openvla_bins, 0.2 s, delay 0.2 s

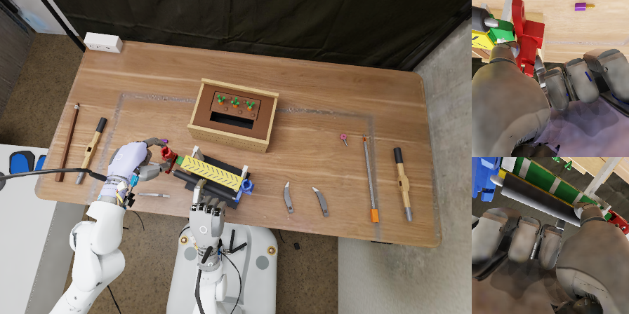R -94 82 704, 11 -76 64, -27 60 76, 18, tips -60 -147 228, -58 -175 230, -30 -142 132, -10 -145 128, 10 -152 121. L -201 -4 713, 45 2 89, -42 -88 23, 25, tips -55 156 214, -55 192 217, -24 158 120, -4 160 116, 15 166 107. Camera 882, 0 -27 -96

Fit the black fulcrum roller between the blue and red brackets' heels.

128 128 126 129 128 128 0 128 128 128 128 128 128 128 128 128 128 128 128 128 128 128 128 128 128 128 128 128 0 128 128 128 128 128 128 128 128 128 128 128 128 128 128 128
